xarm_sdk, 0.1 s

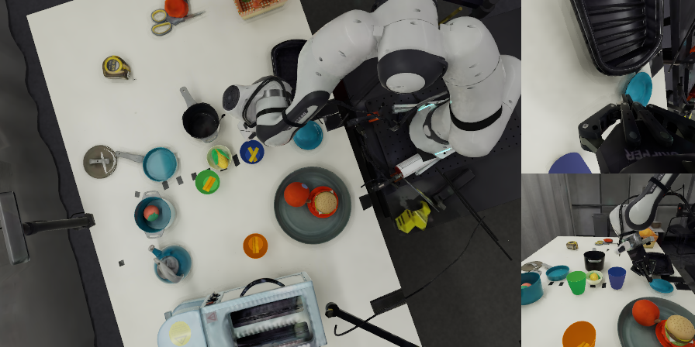R 405 -150 23, -47 27 -84, -73 41 55, 5. Camera 586 53 1369, -3 -8 -100, -95 32 0
arm.set_servo_cartesian([405.3, -149.8, 23.1, 147.0, -0.1, -119.6])
arm.set_gripper_position(48)

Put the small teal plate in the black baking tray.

arm.set_servo_cartesian([402.9, -150.3, 84.4, 146.6, -0.2, -120.2])
arm.set_gripper_position(4)
